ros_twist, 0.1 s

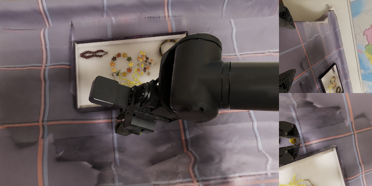R 385 58 30, 12 39 -91, 97 -26 1, 15. L 266 445 207, 75 -29 -59, -36 -93 0, 92. Camera 167 26 859, 33 -3 -94, -8 -100 0

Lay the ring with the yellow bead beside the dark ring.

right_twist: {linear: {x: -0.036, y: -0.040, z: -0.030}, angular: {x: -0.09, y: 0.05, z: 0.22}}
right_gripper: {position: 0.000}
left_twist: {linear: {x: 0.000, y: 0.000, z: 0.000}, angular: {x: 0.00, y: 0.00, z: 0.00}}
left_gripper: {position: 0.092}
